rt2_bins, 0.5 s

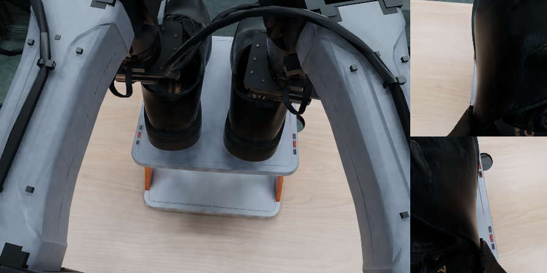R 294 -74 270, 35 -12 -93, -16 -98 6, 5. L 304 123 272, 39 10 -91, 10 -99 -7, 6. Camera -55 0 707, 52 6 -85, 11 -99 0

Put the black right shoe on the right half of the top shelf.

0 129 128 117 128 127 128 255 129 128 118 128 127 128 255
